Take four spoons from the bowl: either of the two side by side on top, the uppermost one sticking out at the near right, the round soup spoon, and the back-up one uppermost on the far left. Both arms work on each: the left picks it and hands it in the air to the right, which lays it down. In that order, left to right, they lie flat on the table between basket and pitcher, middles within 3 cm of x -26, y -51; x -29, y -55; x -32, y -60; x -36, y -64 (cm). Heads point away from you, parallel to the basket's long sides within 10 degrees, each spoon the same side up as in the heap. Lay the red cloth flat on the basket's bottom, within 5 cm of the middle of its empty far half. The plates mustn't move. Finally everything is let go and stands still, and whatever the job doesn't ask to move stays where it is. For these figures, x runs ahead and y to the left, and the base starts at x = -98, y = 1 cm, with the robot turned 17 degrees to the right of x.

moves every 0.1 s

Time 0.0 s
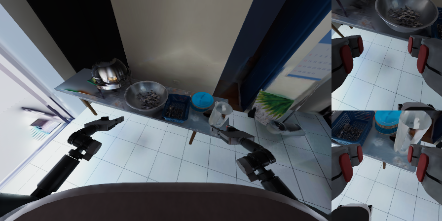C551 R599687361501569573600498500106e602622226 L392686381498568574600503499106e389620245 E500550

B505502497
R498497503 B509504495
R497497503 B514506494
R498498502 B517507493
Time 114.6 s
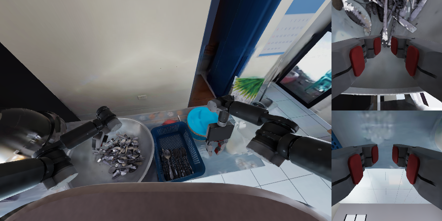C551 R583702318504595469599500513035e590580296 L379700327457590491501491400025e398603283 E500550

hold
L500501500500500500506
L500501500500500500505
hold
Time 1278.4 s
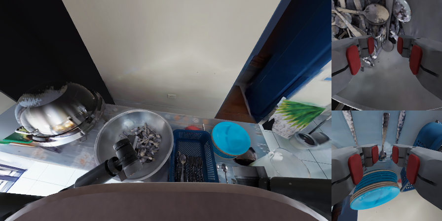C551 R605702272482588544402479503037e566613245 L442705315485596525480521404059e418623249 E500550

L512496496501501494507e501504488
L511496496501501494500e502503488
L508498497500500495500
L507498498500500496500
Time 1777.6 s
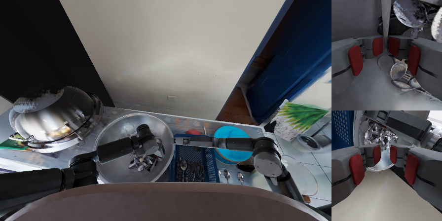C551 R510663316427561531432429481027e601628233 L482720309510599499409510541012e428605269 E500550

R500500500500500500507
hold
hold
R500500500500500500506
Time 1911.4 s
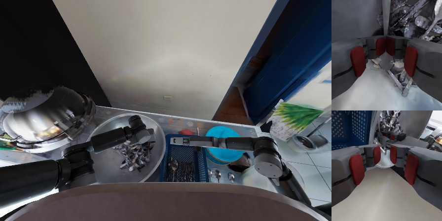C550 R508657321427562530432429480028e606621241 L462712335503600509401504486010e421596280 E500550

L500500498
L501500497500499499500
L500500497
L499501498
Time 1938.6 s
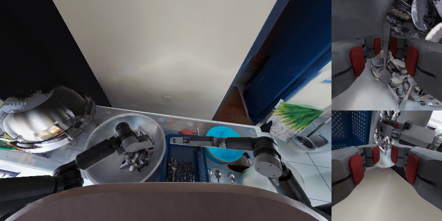C550 R508657321427562530432429480028e606621241 L464711321516598506403517485028e410611268 E500550

L500502500500500500505
R500500500500500500506 L500500500
hold
hold
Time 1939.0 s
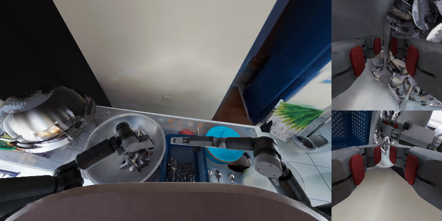C550 R508657321427562530432429480028e606621241 L464711321517598506403517485025e410611268 E500550

R500500500500500500505
L500500500500500500507
hold
R500500500500500500505
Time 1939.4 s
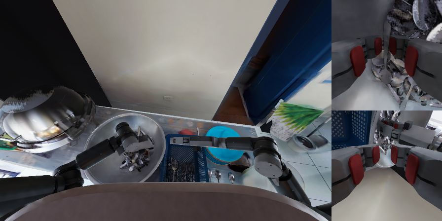C550 R508657321427562530432429480032e606621241 L464711322517598506403517485027e410611268 E500550

hold
hold
hold
hold
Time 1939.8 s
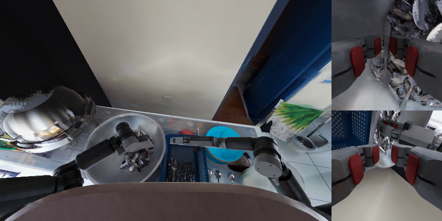C550 R508657321427562530432429480033e606621241 L464711322517598506403517485025e410611268 E500550

L500501500500500500506
hold
hold
hold
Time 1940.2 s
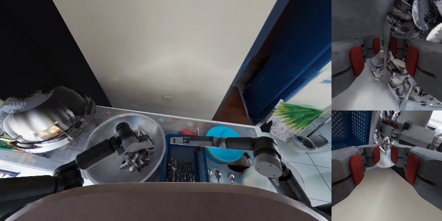C550 R508657321427562530432429480030e606621241 L464711321516598506403517485030e410611268 E500550

hold
R500501500500500500506
hold
hold
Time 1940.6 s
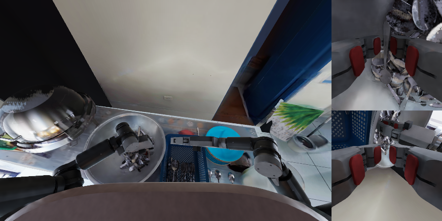C550 R508657321427562530432429480028e606621241 L464711321516598506403517485029e410611268 E500550

R500500500500500500506
hold
hold
hold
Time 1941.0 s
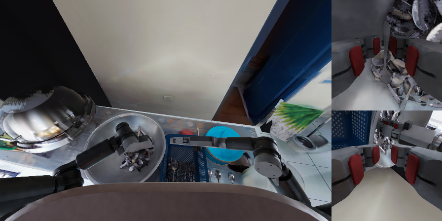C550 R508657321427562530432429480032e606621241 L464711321516598506403517485029e410611268 E500550

hold
hold
hold
R500500499500500500505
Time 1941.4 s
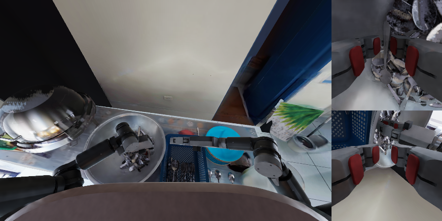C550 R508657321427562530432429480031e606621241 L464711321516598506403517485029e410611268 E500550

hold
hold
R500500500500500500505
hold
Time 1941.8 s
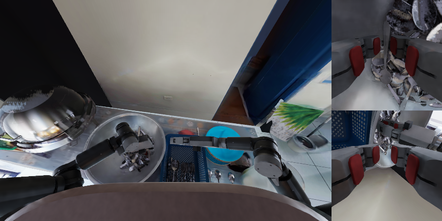C550 R508657321427562530432429480028e606621241 L464711321516598506403517485029e410611268 E500550

hold
R500500500500500500505
hold
hold
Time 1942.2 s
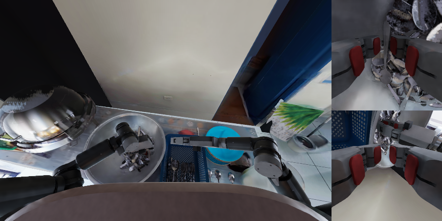C550 R508657321427562530432429480028e606621241 L464711321516598506403517485029e410611268 E500550

R500500500500500500505
hold
hold
hold
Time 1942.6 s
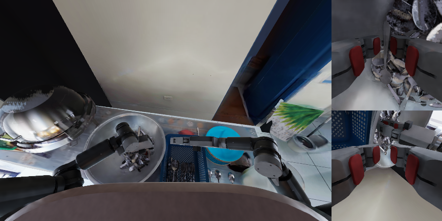C550 R508657321427562530432429480031e606621241 L464711321516598506403517485029e410611268 E500550

hold
hold
hold
R500500500500500500505
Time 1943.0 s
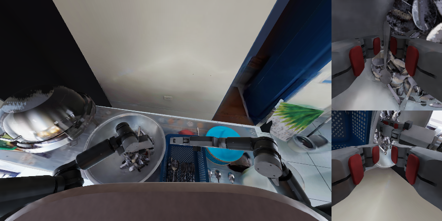C550 R508657321427562530432429480031e606621241 L464711321516598506403517485029e410611268 E500550

L500499500
L500498500
R500500500500500500506 L500499499
L501500498
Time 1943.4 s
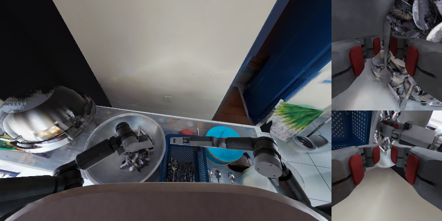C550 R508657321427562530432429480028e606621241 L464711321517598506403517485029e410611268 E500550

L501499498
R500500500500500500505
L500500499
L500500498
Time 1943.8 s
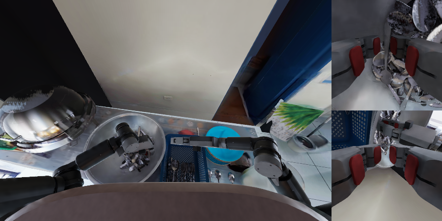C550 R508657321427562530432429480025e606621241 L465711321517598506403517485029e410611268 E500550

R500500500500500500505 L500500497
L500501498
L499501499
L500500498
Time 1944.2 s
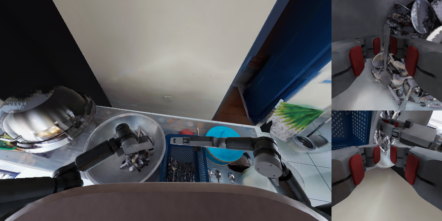C550 R508657321427562530432429480030e606621241 L464711320517598506403517485029e410612267 E500550

R500500500500500500505 L500500497
hold
hold
R500500500500500500506
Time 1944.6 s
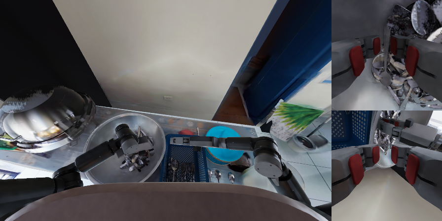C550 R508657321427562530432429480031e606621241 L465711319517598506403517485029e410612266 E500550

hold
hold
R500500500500500500507
hold
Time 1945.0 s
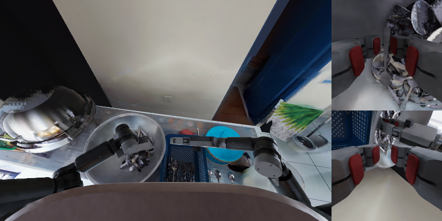C550 R508657321427562530432429480032e606621241 L465711319517598506403517485029e410612266 E500550

hold
R500500500500500500505
hold
hold
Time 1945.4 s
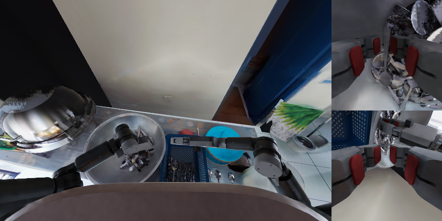C550 R508658321427562530432429480029e606621241 L465711319517598506403517485029e410612266 E500550

hold
hold
hold
hold
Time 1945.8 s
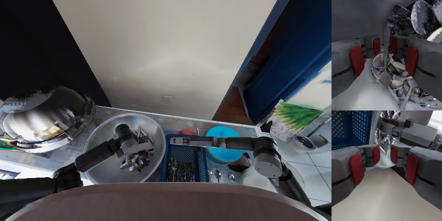C550 R508658321427562530432430480031e606621241 L465711319517598506403517485029e410612266 E500550

hold
hold
hold
R500500500500500500505
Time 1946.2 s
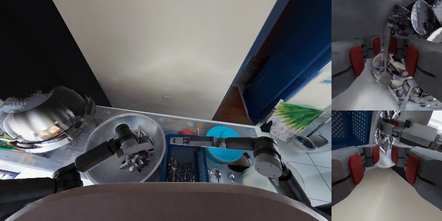C550 R508658321427562530432430480030e606621241 L465711319517598506403517485029e410612266 E500550

hold
hold
hold
hold
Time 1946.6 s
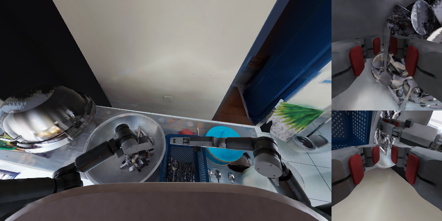C550 R508658321427562530432430480029e606621241 L465711319517598506403517485029e410612266 E500550

hold
hold
hold
hold
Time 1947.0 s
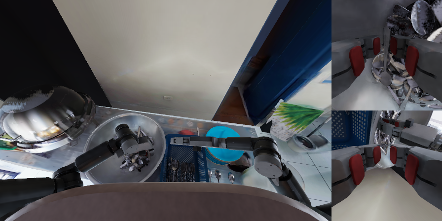C550 R508658321427562530432430480028e606621241 L465711319517598506403517485029e410612266 E500550

hold
L500500500500499501500
hold
hold
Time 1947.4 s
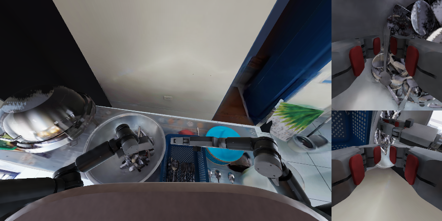C550 R508658321427562530432430480025e606621241 L464711319516599506403517484029e410612266 E500550

R500500500500500500505 L501501500
hold
hold
R500500500500500500505 L500501501
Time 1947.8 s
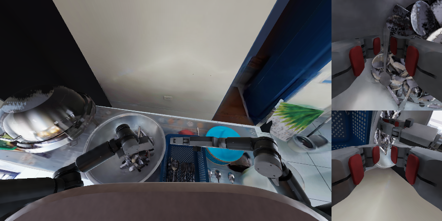C550 R508658321427562530432430480032e606621241 L464711319516599506403516484029e410612266 E500550

L501502501
hold
hold
R501501500500500500505 L500501500
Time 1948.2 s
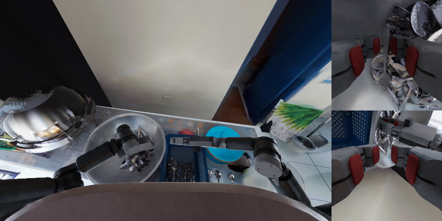C550 R508658321427562530432430480031e606621241 L465712319516599506403516484029e410612266 E500550

L500502500
hold
R500500500500500500505 L500501500
L500501500
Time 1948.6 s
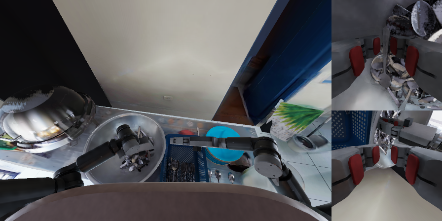C550 R508657321427562530432429480028e606621241 L464712319516599506403516484029e410612266 E500550

hold
R500500500500500500505
L500499500
L500498499
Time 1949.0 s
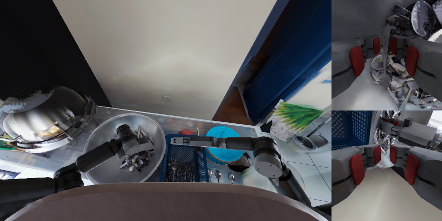C550 R508657321427562530432429480028e606621241 L465712319516599506403516484029e410612266 E500550

hold
hold
hold
hold
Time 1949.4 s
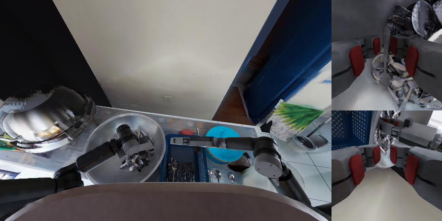C550 R508657321427562530432429480030e606621241 L465712319516599506403517484029e410612266 E500550

R500500500500500500505
hold
hold
R500500500500500500507
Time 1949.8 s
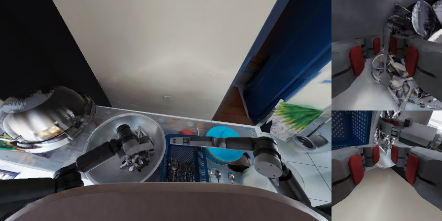C550 R508657321427562530432429480032e606621241 L465712319516599506403517484029e410612266 E500550

hold
hold
hold
hold
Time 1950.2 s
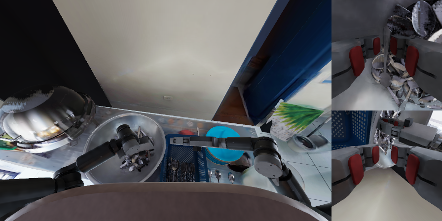C550 R508657321427562530432429480030e606621241 L465712319516599506403517484029e410612266 E500550

hold
hold
R500500500500500500505
hold
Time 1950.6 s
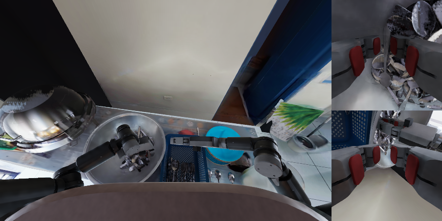C550 R508657321427562530432429480028e606621241 L465712319516599506403517484029e410612266 E500550

hold
R500501500500500500506
hold
hold
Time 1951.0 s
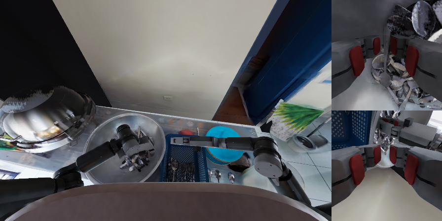C550 R508657321427562530432429480025e606621241 L465712319516599506403517484029e410612266 E500550

R500500500500500500506
hold
hold
R500500500500500500505
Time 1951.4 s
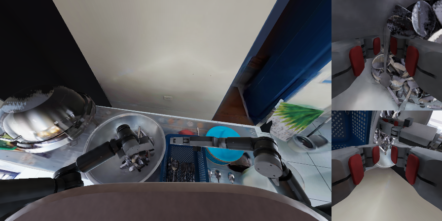C550 R508657321427562530432429480032e606621241 L465712319516599506403517484029e410612266 E500550

hold
hold
hold
R500500500500500500507
